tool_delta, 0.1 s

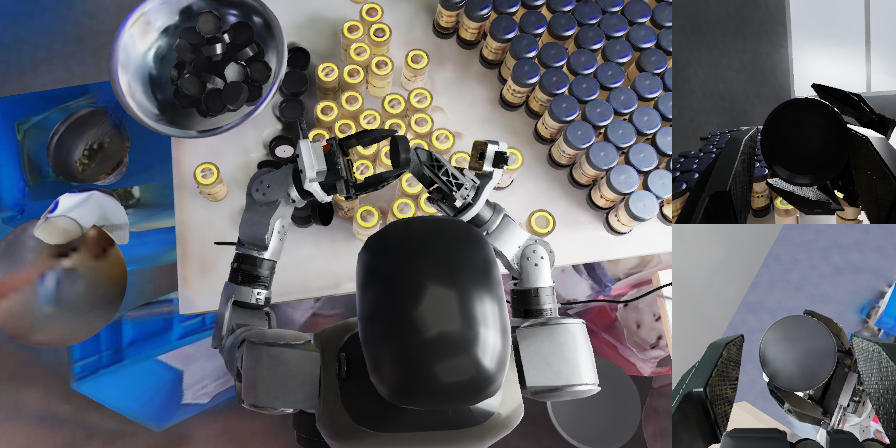R 90 710 311, -72 -48 50, -27 86 44, 60. L 64 703 308, 91 -37 17, 21 6 -98, 45. Camera 949, -1 96 29, 100 1 0

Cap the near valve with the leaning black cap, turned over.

R494503504499500499501 L500500500500500500488
